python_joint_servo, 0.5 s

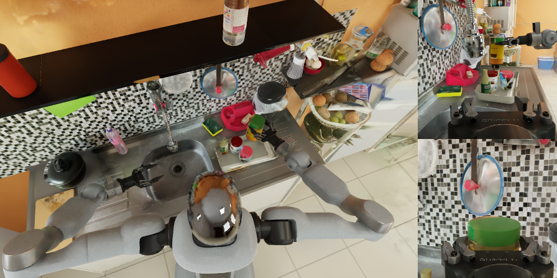R joints -55 4 0 116 76 10 -3, 549 -248 240, 85 52 -7, 52 -85 0, 80. L joints 31 28 46 -120 -81 -32 48, 320 242 209, 46 -86 -21, -88 -47 0, 66. Camera -177 11 1243, 54 -1 -84, -5 -100 -2
right.servo_j([-0.965, 0.078, 0.002, 2.029, 1.326, 0.169, -0.057])
right.gripper.move(0.080)
left.servo_j([0.546, 0.484, 0.796, -2.096, -1.414, -0.565, 0.838])
left.gripper.move(0.066)

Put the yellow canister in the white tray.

right.servo_j([-1.008, 0.152, -0.050, 1.981, 1.221, 0.227, -0.053])
right.gripper.move(0.063)
